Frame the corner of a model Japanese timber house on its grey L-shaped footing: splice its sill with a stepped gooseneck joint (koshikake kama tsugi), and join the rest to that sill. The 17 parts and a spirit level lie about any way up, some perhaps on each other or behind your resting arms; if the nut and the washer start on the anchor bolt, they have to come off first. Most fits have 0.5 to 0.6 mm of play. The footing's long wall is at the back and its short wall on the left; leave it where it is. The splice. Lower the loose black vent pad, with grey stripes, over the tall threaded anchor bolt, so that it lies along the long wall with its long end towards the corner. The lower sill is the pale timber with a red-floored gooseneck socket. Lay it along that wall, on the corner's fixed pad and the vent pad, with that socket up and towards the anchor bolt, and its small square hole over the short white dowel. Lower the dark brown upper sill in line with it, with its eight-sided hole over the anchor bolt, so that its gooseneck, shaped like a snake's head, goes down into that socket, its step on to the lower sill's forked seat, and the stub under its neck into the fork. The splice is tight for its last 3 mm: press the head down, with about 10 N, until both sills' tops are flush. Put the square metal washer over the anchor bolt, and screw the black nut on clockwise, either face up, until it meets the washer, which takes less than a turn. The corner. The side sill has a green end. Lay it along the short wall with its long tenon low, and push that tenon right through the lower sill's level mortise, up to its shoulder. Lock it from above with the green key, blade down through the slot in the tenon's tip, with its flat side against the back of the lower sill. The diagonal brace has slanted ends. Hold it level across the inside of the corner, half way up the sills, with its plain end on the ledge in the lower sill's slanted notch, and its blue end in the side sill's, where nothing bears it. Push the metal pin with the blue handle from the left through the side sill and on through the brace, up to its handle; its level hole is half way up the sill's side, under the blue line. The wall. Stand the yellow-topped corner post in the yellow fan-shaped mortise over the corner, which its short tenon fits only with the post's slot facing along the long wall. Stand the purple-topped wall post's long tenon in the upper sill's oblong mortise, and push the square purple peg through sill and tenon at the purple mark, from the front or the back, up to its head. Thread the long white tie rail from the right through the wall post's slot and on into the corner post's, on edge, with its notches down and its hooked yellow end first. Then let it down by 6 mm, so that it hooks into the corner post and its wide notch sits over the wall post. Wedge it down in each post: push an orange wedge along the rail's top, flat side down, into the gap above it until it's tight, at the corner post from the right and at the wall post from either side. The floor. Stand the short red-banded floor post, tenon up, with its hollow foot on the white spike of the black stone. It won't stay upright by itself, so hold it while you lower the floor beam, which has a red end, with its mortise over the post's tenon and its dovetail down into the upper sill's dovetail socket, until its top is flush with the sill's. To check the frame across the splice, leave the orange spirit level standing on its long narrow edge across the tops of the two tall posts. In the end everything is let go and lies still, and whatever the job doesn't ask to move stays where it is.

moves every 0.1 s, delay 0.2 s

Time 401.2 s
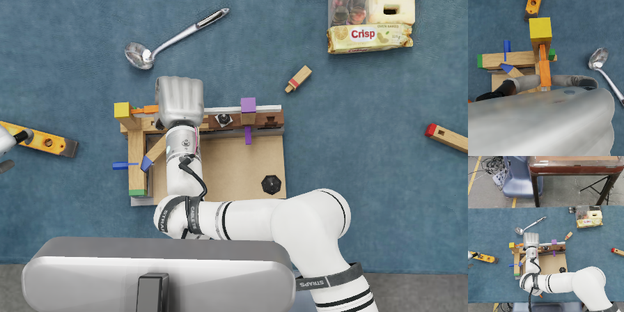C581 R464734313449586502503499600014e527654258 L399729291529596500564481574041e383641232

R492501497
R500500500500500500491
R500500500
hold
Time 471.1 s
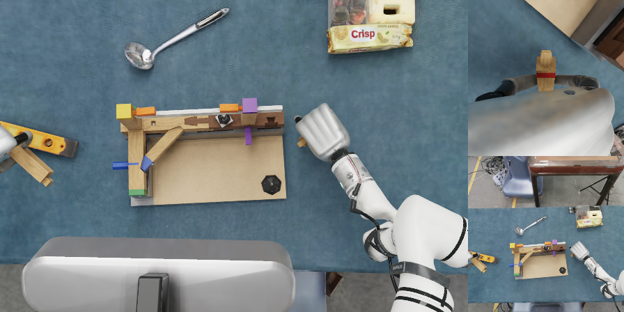C581 R545770307499599515440488579022e574672252 L399730290529596500565481574025e378641223

R490496488494508516490
R490497488494508516490
R490497487493508517490
R488498486492508517490
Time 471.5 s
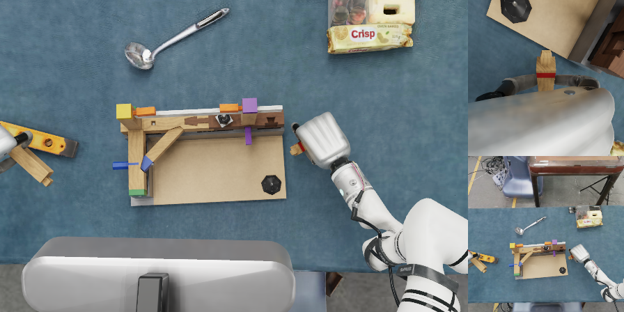C581 R540770301476597505452484587022e577673250 L399730290529596500565481574025e378641223

R488498486493508516490
R487498486493508517490
R486500485492508517490
R486500485492507517490
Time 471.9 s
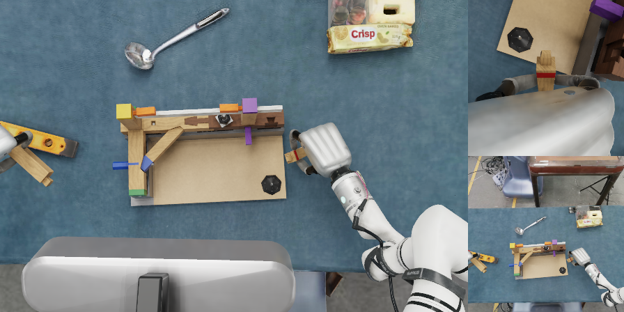C581 R535769295454589498467485593022e581675248 L399730290529596500565481574025e378641223

R486499484492507517490
R487500484493507517490
R487499486493507516490
R492500492496505509490
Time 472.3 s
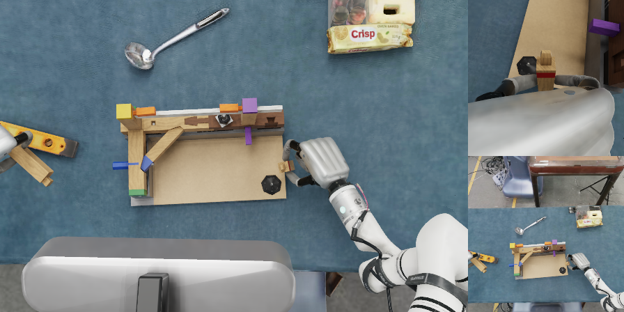C581 R529769288430572494482491598022e583679244 L399730290529596500565481574025e378641223

R493499494497504507490
R493499493496504509490
R493500493496504508490
R494500495498503507490
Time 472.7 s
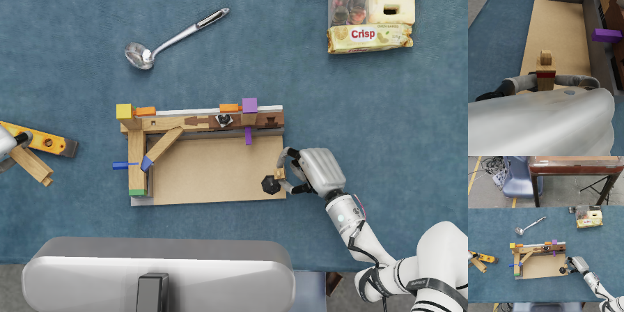C581 R526769284421561494490496599022e584683241 L399730290529596500565481574025e378641223

R496499496498502506490
R497500497498502504490
R497500497498502504490
R496500496498502504490
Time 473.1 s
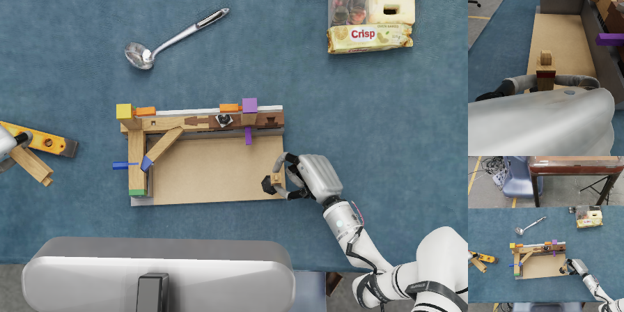C581 R524769282416555495493499600022e585685239 L399730290529596500565481574025e378641223

R497500497499502503490
R498499499499501503490
R498499500
hold
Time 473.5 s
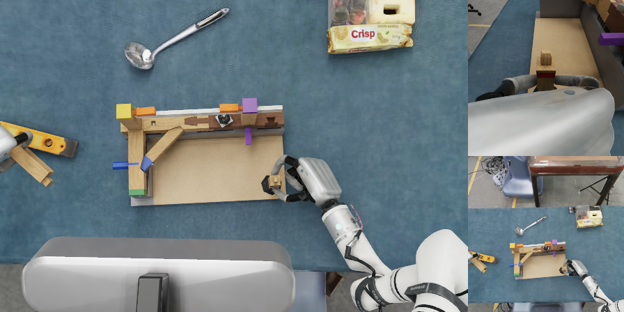C581 R523769280414550496496501600022e585686238 L399730290529596500565481574025e378641223

hold
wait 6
R499501500
R499502500501500501490
R499503500
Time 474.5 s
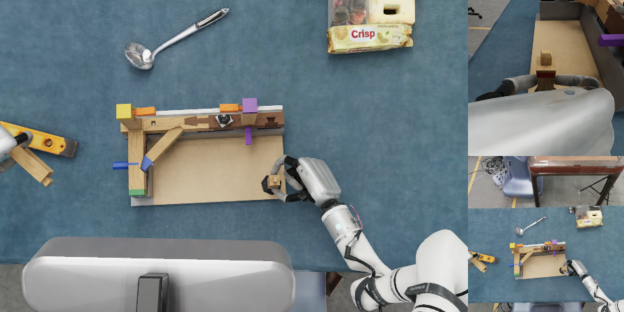C581 R523769281414550495495501600022e585686238 L399730290529596500565481574025e378641223

R500504499
R501505499
R501506499
R501506499
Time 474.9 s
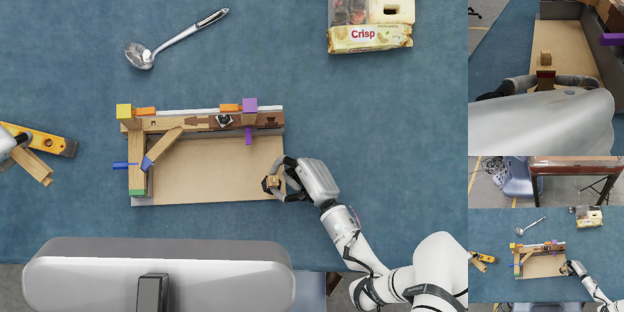C581 R522770281413549496495500600022e584688238 L399730290529596500565481574025e378641223

R500506499
R501505499
R501503499
R501502499
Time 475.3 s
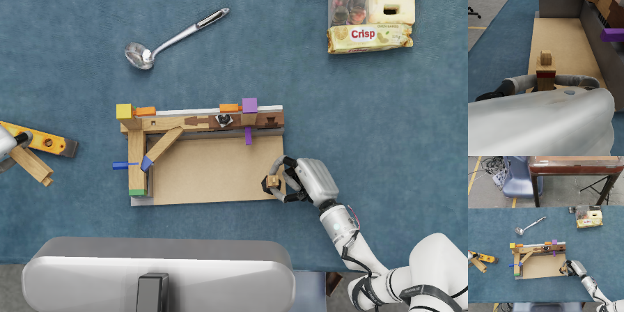C581 R522772281413549496495500600022e584690237 L399730290529596500565481574025e378641223

R500501498
R500501498
hold
hold
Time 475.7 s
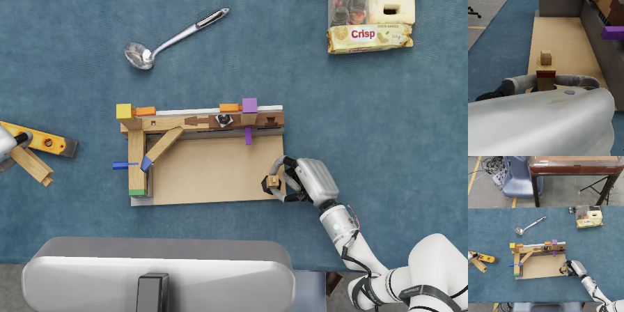C581 R523772281413549496495500600022e583690237 L399730290529596500565481574025e378641223

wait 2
L512501501499497502490
L524502501498495504490
L534500502497494505490
L535501503497493506490
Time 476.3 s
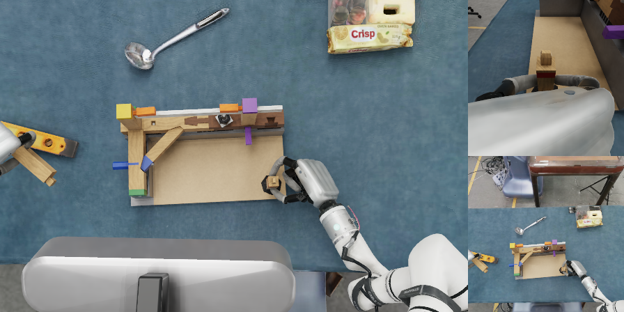C581 R523773280413549496495500600022e583690237 L404731291525597500563484576025e379638222

L538501502497493505490
L526501500498495503490
L526501500497495502490
L530502502497494505490
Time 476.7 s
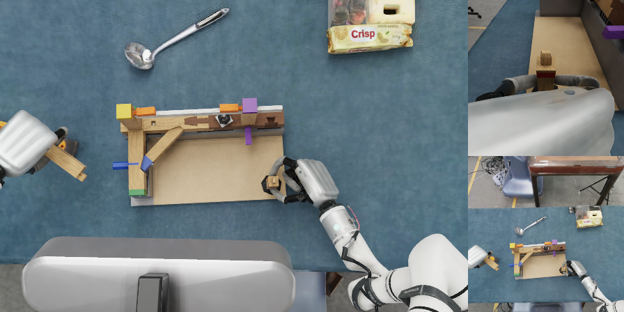C581 R523773280413549496495500600022e583690237 L416731292518598499558490581025e381632222

L541501501496493504490
L529502498496494501490
L528503498496494501490
L532503501497493504490
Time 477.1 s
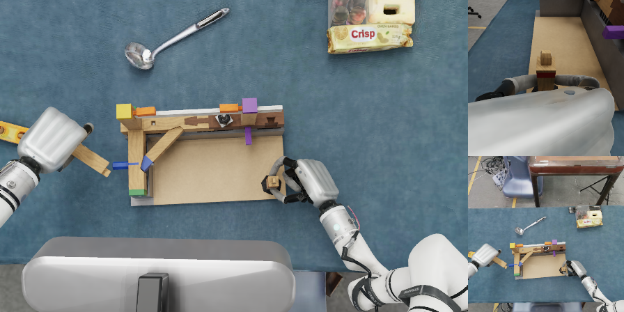C581 R523773280413549496495500600022e583690237 L427732293510599498553497585025e385631227

L541503500497493505490
L526503499498495503490
L525503499498495503490
L529503501498494506490
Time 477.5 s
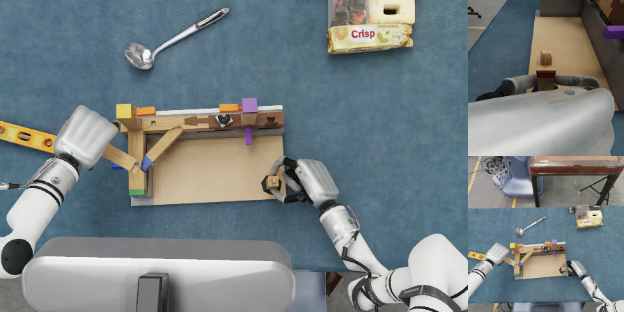C581 R523773280413549496495500600022e583690237 L441733293504600494546503589025e399629242

L541503499497495506490
L526503500498496504490
L526502502498496504490
L530502503498494506490
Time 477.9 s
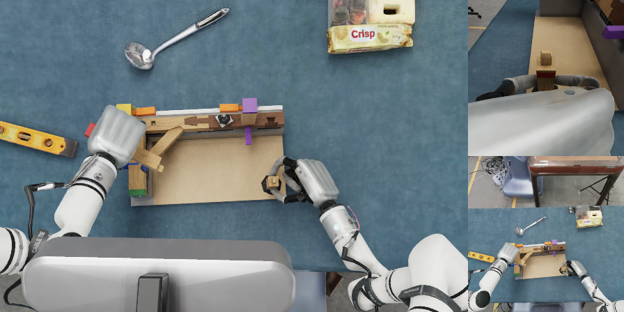C581 R523773280413549496495500600022e583690237 L451734294498600491539509592025e415629251

L541502501498494506490
L526502500499496504490
L524494499499494502490
L527486500499490502490
